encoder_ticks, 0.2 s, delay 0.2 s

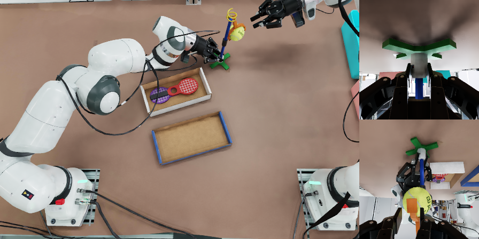R joints 11 38 -10 -88 69 96 52, 638 -247 222, -18 87 -45, -98 -20 0, 32. L joints -31 73 -15 -54 -57 139 -73, 594 -128 39, -9 -81 -58, 99 -13 2, 28. Camera -65 22 1036, 33 4 -94, 1 -100 -4
2174,2483,1932,1047,2830,3142,2642,32,1696,2879,1878,1434,1398,3632,1214,28

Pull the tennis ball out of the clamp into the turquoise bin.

2174,2483,1932,1047,2830,3142,2642,33,1694,2913,1884,1481,1410,3599,1195,0
